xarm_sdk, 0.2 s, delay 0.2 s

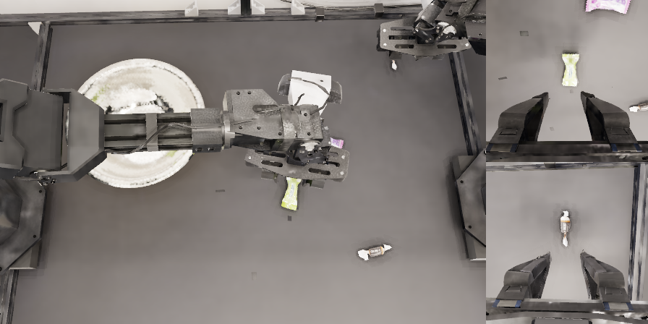R 290 -301 72, 33 -3 -94, -4 -100 2, 38. L 43 -65 91, 0 1 -100, -20 -98 -1, 43. Camera -167 4 787, 33 1 -95, -2 -100 -2
right.set_servo_cartesian([290.1, -301.1, 72.3, 178.7, -19.4, -2.2])
right.set_gripper_position(545)
left.set_servo_cartesian([43.2, -65.0, 90.6, -179.2, -0.1, -11.6])
left.set_gripper_position(603)

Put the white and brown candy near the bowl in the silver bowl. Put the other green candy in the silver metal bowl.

right.set_servo_cartesian([290.2, -301.0, 72.3, 178.7, -19.4, -2.2])
right.set_gripper_position(537)
left.set_servo_cartesian([33.3, -73.6, 81.7, -178.8, -0.2, -12.3])
left.set_gripper_position(619)
